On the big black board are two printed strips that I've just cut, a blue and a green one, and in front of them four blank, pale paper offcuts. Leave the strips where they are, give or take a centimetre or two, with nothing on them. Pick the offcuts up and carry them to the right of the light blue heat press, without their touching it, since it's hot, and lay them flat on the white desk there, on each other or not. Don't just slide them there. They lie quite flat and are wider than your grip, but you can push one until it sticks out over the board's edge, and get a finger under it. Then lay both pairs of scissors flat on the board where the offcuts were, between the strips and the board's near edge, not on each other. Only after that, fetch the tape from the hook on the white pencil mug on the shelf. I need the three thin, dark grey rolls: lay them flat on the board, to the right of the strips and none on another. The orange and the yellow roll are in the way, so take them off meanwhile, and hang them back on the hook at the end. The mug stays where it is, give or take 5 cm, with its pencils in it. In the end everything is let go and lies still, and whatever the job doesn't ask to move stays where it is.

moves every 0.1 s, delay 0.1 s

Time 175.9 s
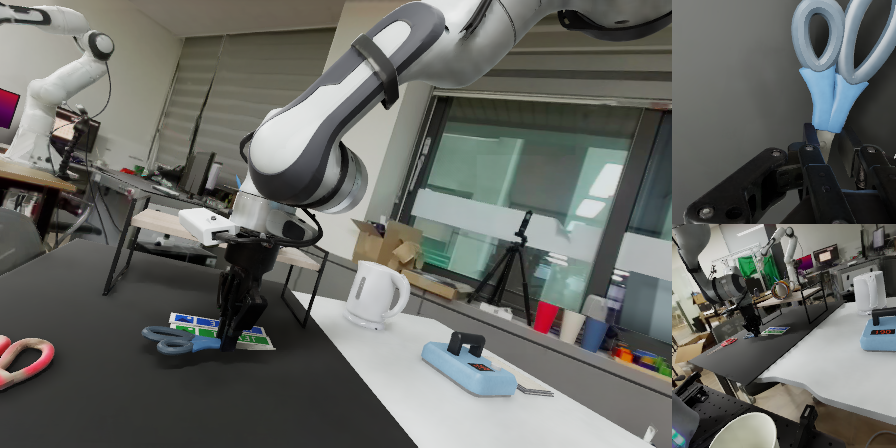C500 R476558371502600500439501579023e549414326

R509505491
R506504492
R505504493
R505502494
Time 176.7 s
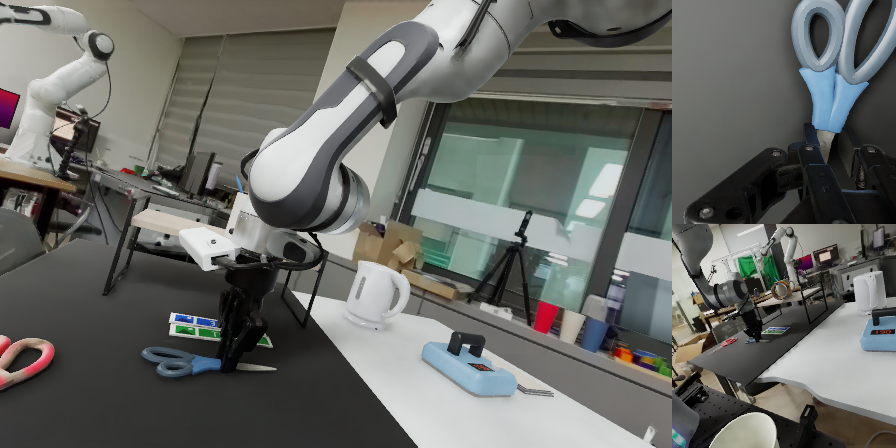C500 R478564370501600500440501580022e547417326

R503500495
R503500495
R503500494
R504500494
R504500494499500501527
R504500494499500501527
R504500494499500501526
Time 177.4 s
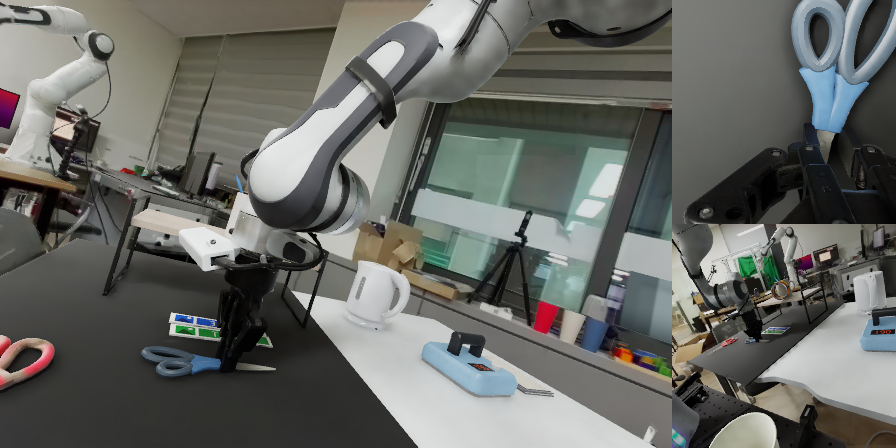C500 R477564370501600500440500580027e547417326

R505499495499500501518
R505499496500499500509
R504497497
R504497497
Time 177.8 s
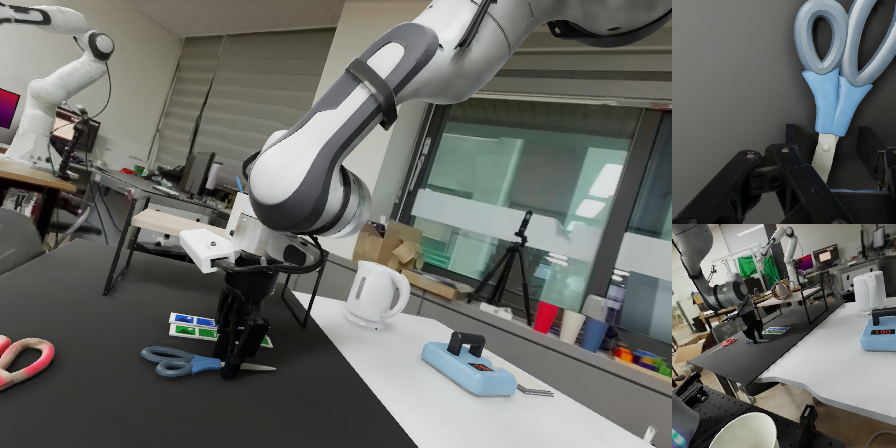C500 R478565369500600500441500581049e547416326

R504497497
R504497497
R504497497
R504497497
R504497497
R504497497
R504497497
R504497497
R504497497
R504497497
R504497497
R504497497
R504497497
R504497497
R504485497
R504473497
R499456492500495500500
R494439486499491500500
R487447473499484499500
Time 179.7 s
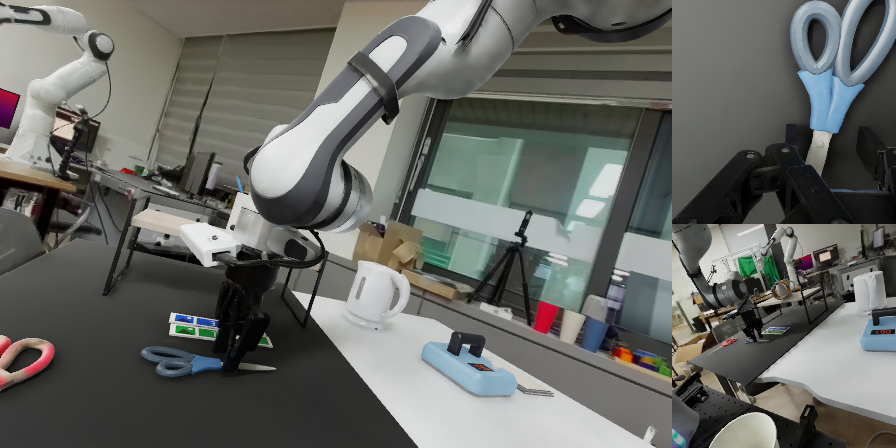C500 R476562369499600501439499579049e548415325

R482460464499478498500
R489476470499482498500
R488488470499480497500
R485492471500477497500
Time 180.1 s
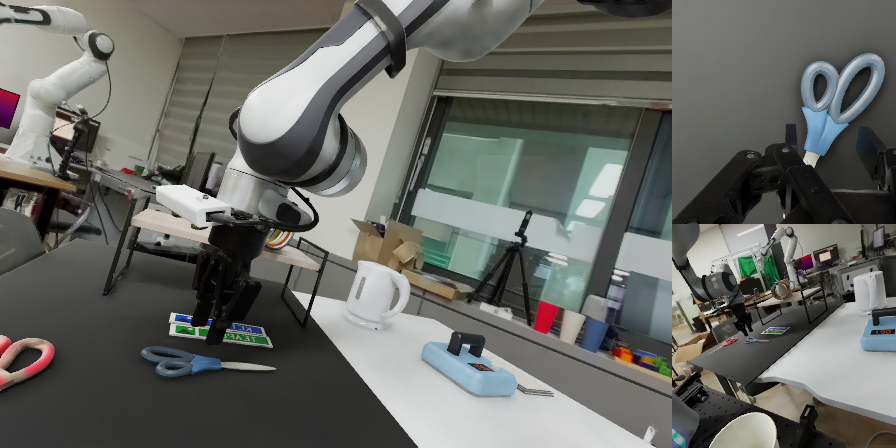C500 R469552360498600499426499567049e550410320

R490492480501482497500
R484493477501480497500
R479494476501477498500
R483495483501481498500
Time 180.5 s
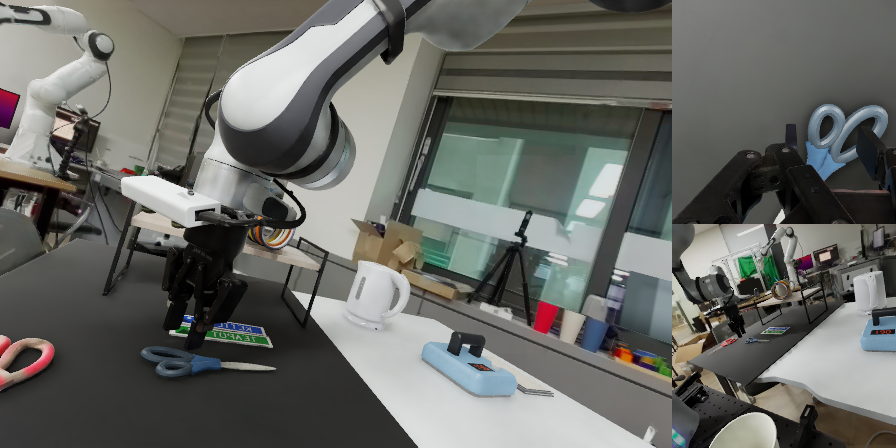C500 R464552352498600499415499552049e548410319

R479496481501480498500
R476496479501477497500
R480496485501481497500
R476496481501480497500
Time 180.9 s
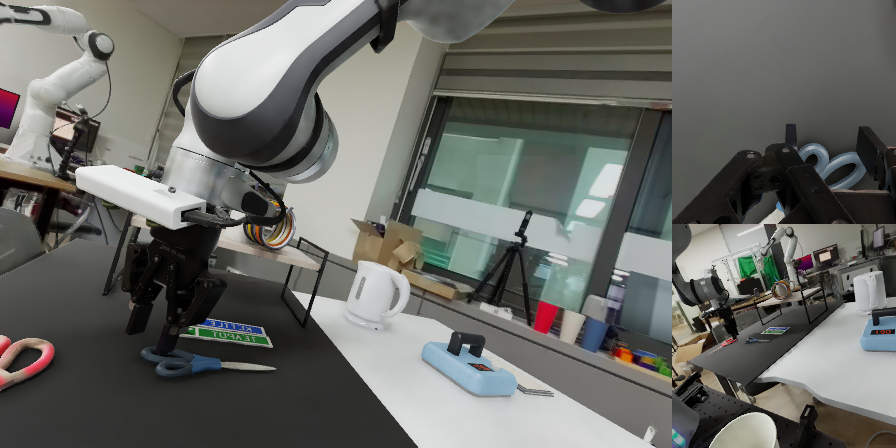C500 R458552344498600499406499534049e546412318

R473496479501477498500
R479496486501482498500
R477496483501480498500
R474496480501477498500
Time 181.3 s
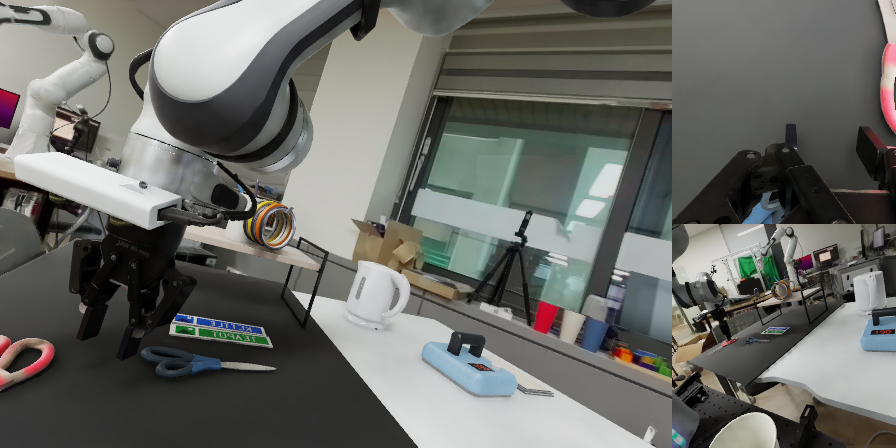C500 R452553336498600499401499515049e543414317

R479495486501482498500
R476495483501480498500
R475495483502479498500
R478495487502482498500e489510496
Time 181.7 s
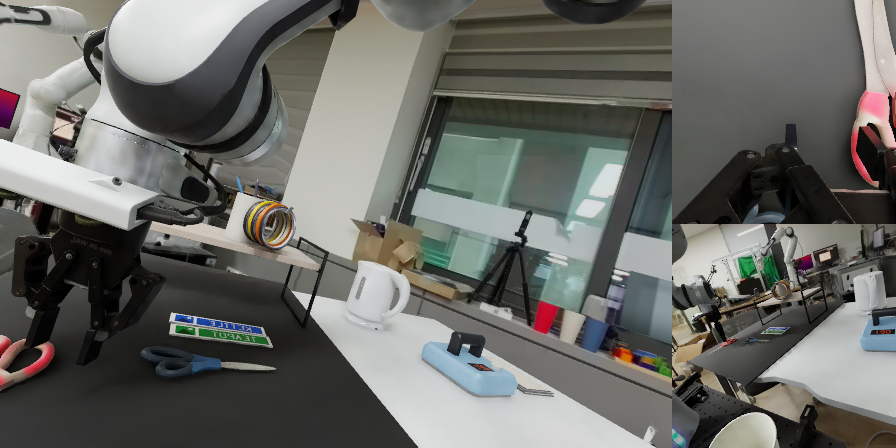C500 R445553328498600498400498495049e540417316

R479495487502483498500
R481495490502484498500
R482495492502485498500
R484494495502487498500
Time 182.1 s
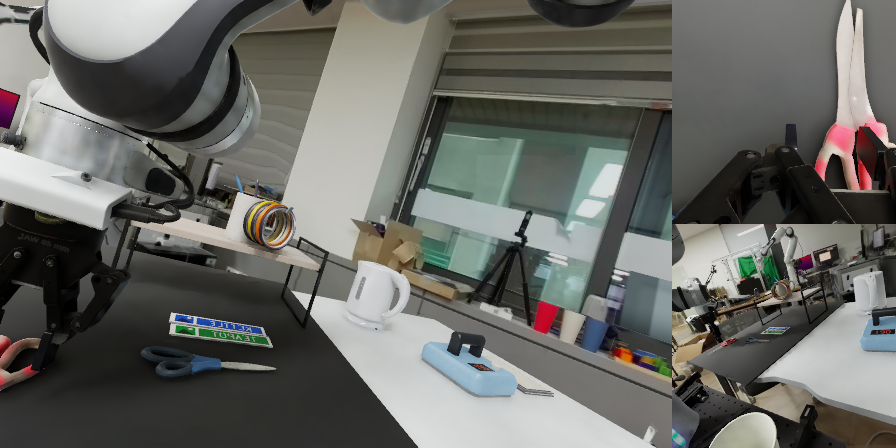C500 R440554322499600498402498479049e537419314

R486494497502489498500
R491493501502493498500
R492493502502494498500
R492493502502494498500
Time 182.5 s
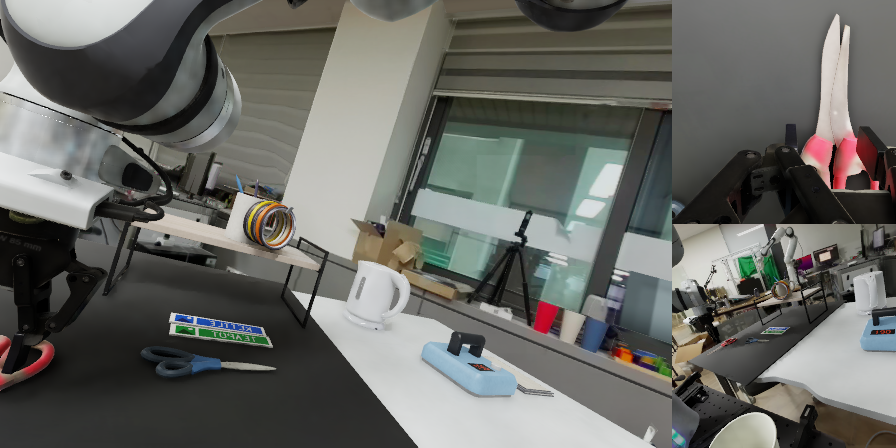C500 R436554319499600498405498470049e535421314

R492492501502493498500
R491492500502493498500
R491492500502493498500
R493492502502495498500
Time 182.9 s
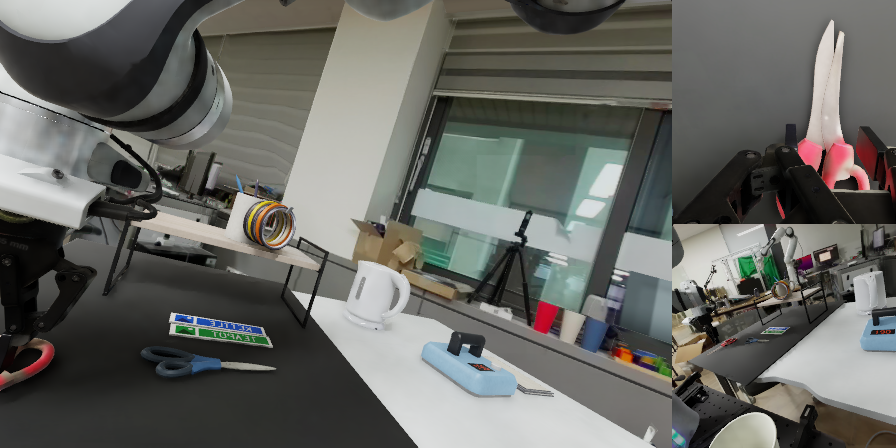C500 R435554317499600498406498465049e534422313

R495492504502496498500
R497492506502497498500
R498492507502498498500
R498492507502498498500
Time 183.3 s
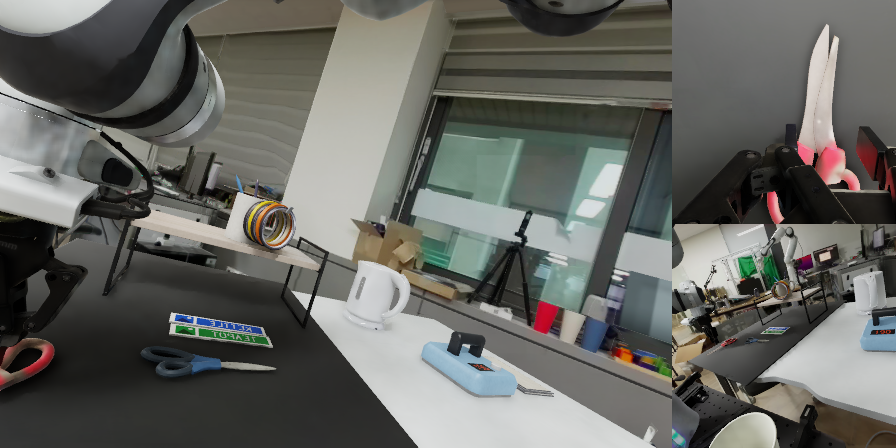C500 R434555316499600498407499462049e533423313

R498491507502498498500
R498492506
R499495504
R500498503
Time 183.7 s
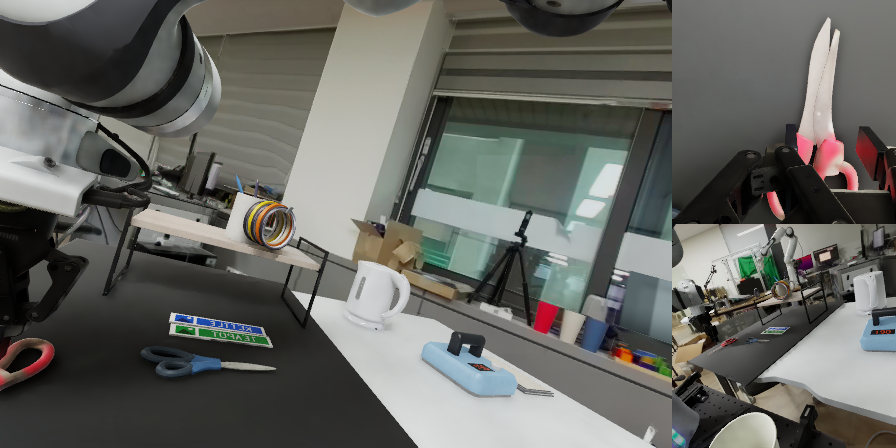C500 R433553317501600500408501461049e533423313

hold
hold
hold
hold
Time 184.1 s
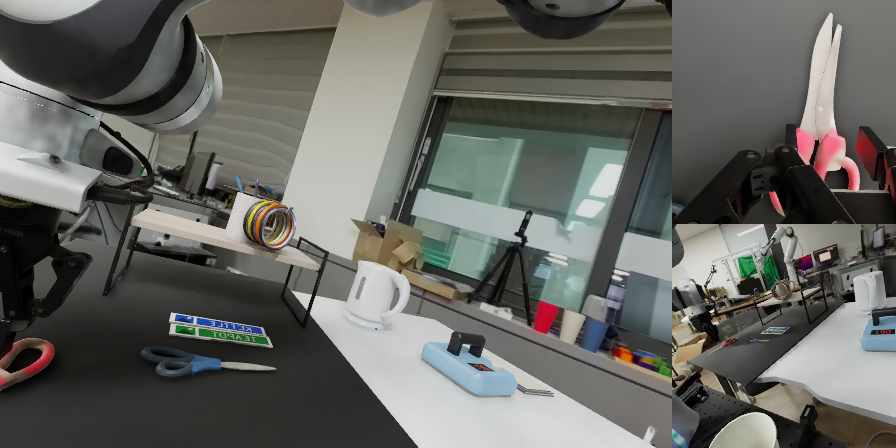C500 R433552318501600500408501461049e533423314

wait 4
R500507500
R500515500
R500521499500501501500
R499523500
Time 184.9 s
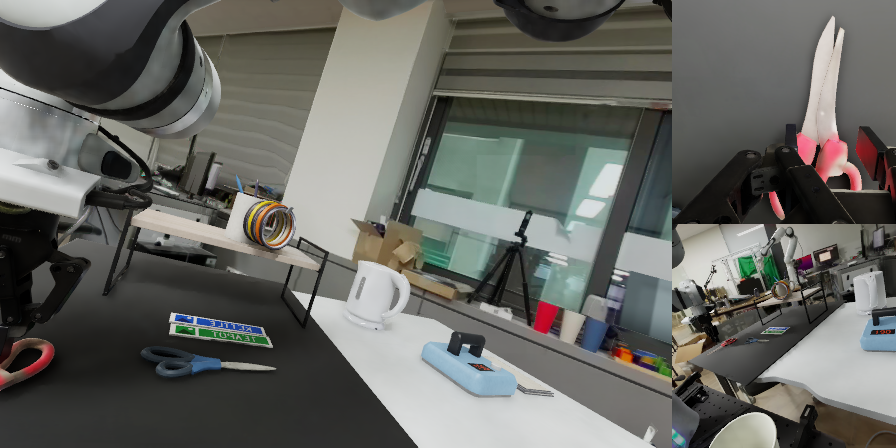C500 R434554317502600499408502460049e533424314

R497522501
R496519503501502502500
R495513503502502502500
R495511503502502502500
